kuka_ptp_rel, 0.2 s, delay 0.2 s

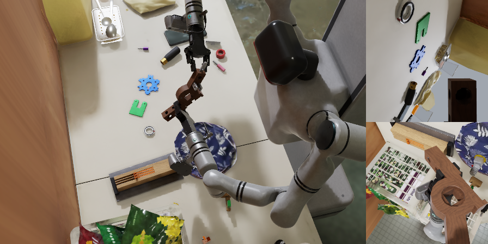R joints -115 -65 -72 -77 -114 111 326, 230 -186 281, 13 96 -23, -86 0 -51, 38. L joints -25 -117 117 65 65 49 162, 306 -121 160, 13 -97 -22, 50 -13 86, 29. Camera 436 542 1385, -9 -44 -89, -98 21 0

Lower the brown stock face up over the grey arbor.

R: PTP_REL {A1 1.24, A2 0.46, A3 1.06, A4 -7.42, A5 -1.63, A6 -7.57, A7 -8.48}
R: GRIP(36.7)
L: PTP_REL {A1 -0.92, A2 1.61, A3 2.69, A4 0.17, A5 -3.67, A6 -1.91, A7 0.94}
L: GRIP(0.0)
